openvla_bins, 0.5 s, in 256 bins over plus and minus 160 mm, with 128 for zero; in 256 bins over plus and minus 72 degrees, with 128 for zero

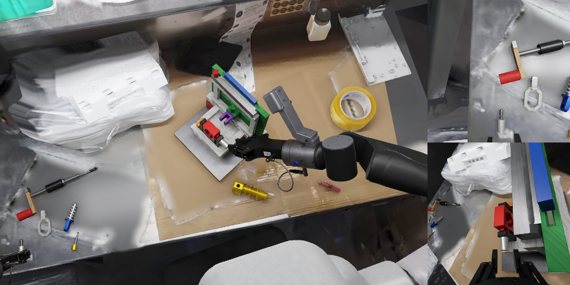R 55 6 1010, -75 -7 66, 63 -42 66, 23. L -466 267 1016, -6 6 100, 97 -22 7, 33. Camera 1099, 0 -30 -95

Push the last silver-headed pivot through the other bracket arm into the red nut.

128 128 128 128 128 128 81 127 128 133 129 128 130 116
